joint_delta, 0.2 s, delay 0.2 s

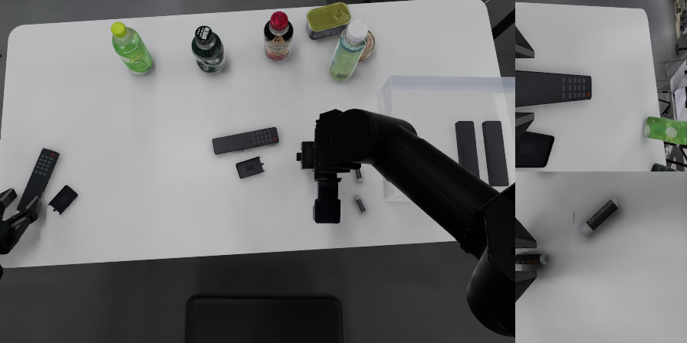R joints -67 -16 100 -46 49 -38 41, 498 -113 21, 14 0 -99, 0 100 0, 23. L joints -6 55 -44 -46 62 -26 -28, 407 534 26, 81 -24 -53, -29 -96 -1, 54. Camera 304 1 853, 20 2 -98, 1 -100 -2

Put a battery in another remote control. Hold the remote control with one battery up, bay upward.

R501505503510503492490477 L481474498537494497485468
